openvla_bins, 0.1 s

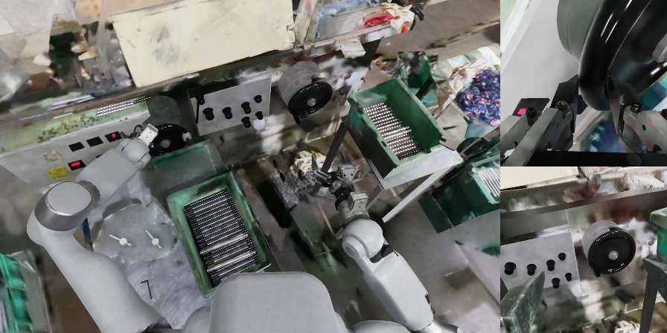R 234 -38 1046, -16 -75 65, 99 -15 8, 88. L -412 -112 1330, -18 -26 95, 75 59 30, 25. Camera 1129, 0 -45 -89

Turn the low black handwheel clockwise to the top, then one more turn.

128 128 128 128 128 128 255 135 125 126 125 124 143 56
